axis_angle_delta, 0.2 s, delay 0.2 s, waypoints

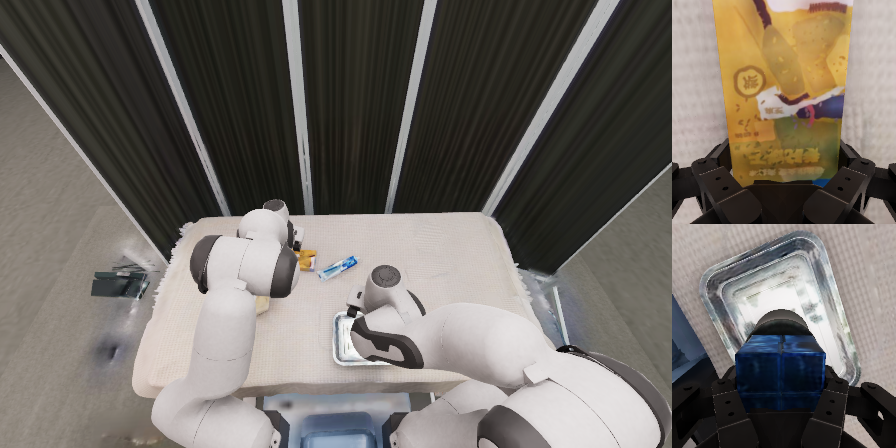R 283 -120 131, 0 -1 -100, 94 -34 0, 58. L 612 210 13, 0 0 -100, -100 10 0, 85. Camera -84 -8 1099, 63 1 -78, 1 -100 0

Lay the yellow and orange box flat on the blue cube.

right position: 0.1 0.3 -0.2; rotation: 0.28 -0.15 -0.95 0.6; gripper: 1.8
left position: 0.2 -0.3 0.0; rotation: 0.25 0.26 0.93 0.7
